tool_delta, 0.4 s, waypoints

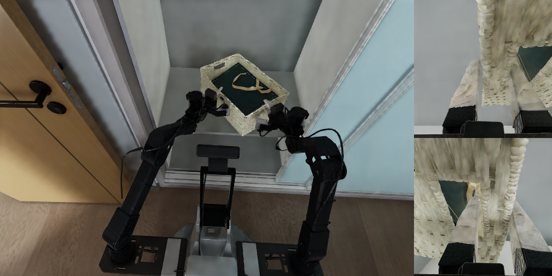R 260 760 667, -42 13 90, -5 -99 12, 24. L 62 766 749, 57 6 82, -3 100 -5, 23. Camera 1478, 1 84 54, 100 -1 0

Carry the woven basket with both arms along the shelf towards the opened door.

R461492480502500499476 L541507516499499500477
